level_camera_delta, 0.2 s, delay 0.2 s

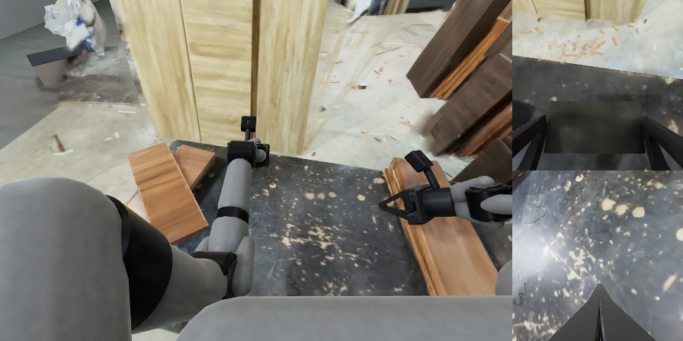R 292 474 348, -61 67 42, 77 38 51, 0. L -23 547 605, 6 67 74, 100 1 -8, 79. Base. Camera 608, 0 72 70, 100 1 0

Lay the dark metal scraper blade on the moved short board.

R500500500500500500500 L499498500500500500460 B500500500
